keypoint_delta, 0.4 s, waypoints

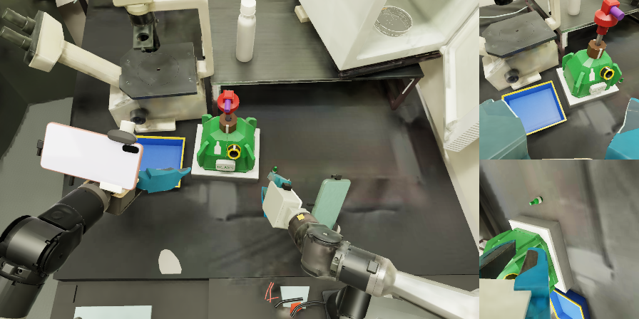R 110 721 301, -12 75 65, -24 61 -76, 16. L -148 586 308, 28 57 77, 94 2 -35, 26. Camera 846, 4 89 46, 100 -5 0

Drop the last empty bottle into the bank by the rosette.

R522490548487537460472520445 L500500500496500502504500498
